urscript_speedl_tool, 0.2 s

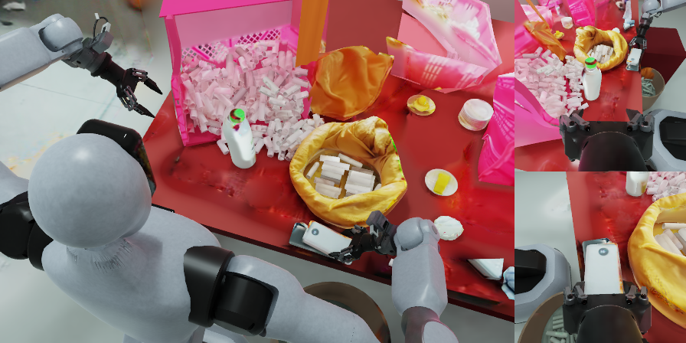R 234 1250 585, -53 78 32, 51 0 86, 73. L -274 970 877, 67 74 -8, -12 0 -99, 86. Camera 1275, 0 83 56, 100 -1 0

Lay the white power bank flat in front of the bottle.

speedl(in_tool([0.072, -0.031, -0.081, 0.01, 0.00, 0.01]), a=5) # right
rq_move(163) # right
speedl(in_tool([0.000, 0.000, 0.000, 0.00, 0.00, 0.00]), a=5) # left
rq_move(7) # left
